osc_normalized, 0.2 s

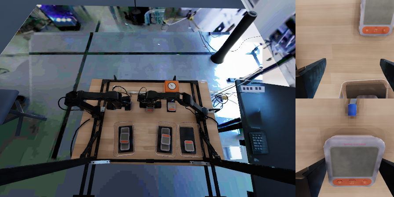R 72 -2 30, -1 -1 -100, -2 -100 1, 70. L 29 250 102, 0 3 -100, -3 -100 -3, 79. Camera -275 24 1013, 41 0 -91, 1 -100 1

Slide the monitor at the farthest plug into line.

[0.001, 0.001, -0.010, 0.000, 0.000, 0.000, -0.40, 0.000, 0.000, 0.000, 0.000, 0.000, 0.000, -1.00]
